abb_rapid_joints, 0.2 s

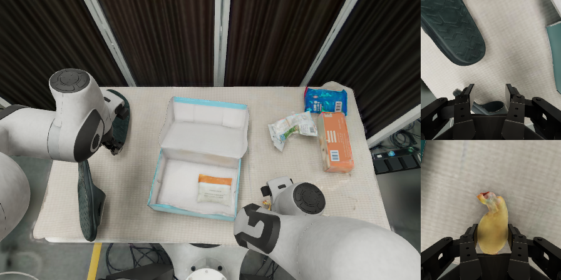R joints 57 6 -38 -169 33 173 -81, 306 -201 29, 0 0 -100, 37 -93 0, 41. L joints 31 -7 -23 -145 10 137 -22, 437 341 185, -4 16 -99, -39 -91 -13, 44. Camera 189 -9 903, 39 5 -92, 11 -99 -1
T_ROB_R: MoveAbsJ [56.5,6.2,-37.8,-169.0,33.2,172.8,-81.3], vmax, fine, tool0;
T_ROB_R: g_MoveTo 41.0;
T_ROB_L: MoveAbsJ [31.2,-6.7,-23.0,-144.8,10.1,137.0,-21.7], vmax, fine, tool0;
T_ROB_L: g_MoveTo 43.9;

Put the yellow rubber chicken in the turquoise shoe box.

T_ROB_R: MoveAbsJ [55.9,7.3,-35.8,-168.4,38.0,173.0,-84.8], vmax, fine, tool0;
T_ROB_R: g_MoveTo 0.7;
T_ROB_L: g_MoveTo 44.0;
